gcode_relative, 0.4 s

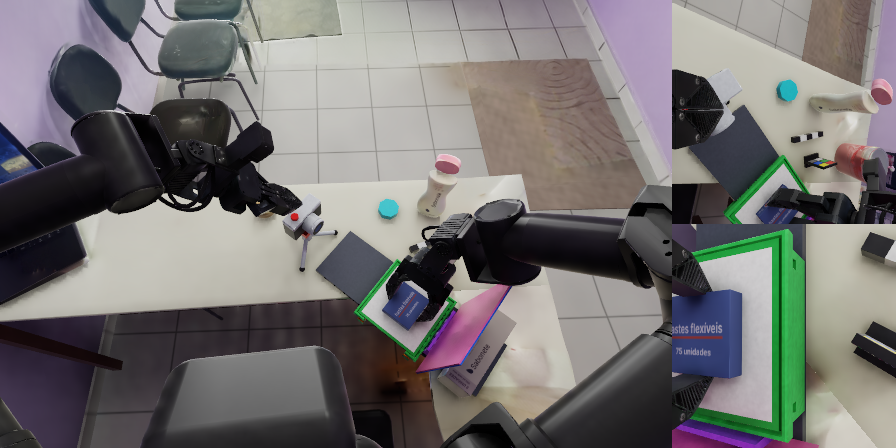R 308 -233 53, -26 23 -94, -66 -75 0, 68. L 477 -2 218, 13 -63 -77, -98 -21 0, 0. Camera 81 -72 919, 45 -2 -89, -4 -100 0

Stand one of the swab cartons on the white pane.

T1 G91 G1 X0.0 Y-0.4 Z-0.5 A0.0 B0.0 C0.0 S84.1
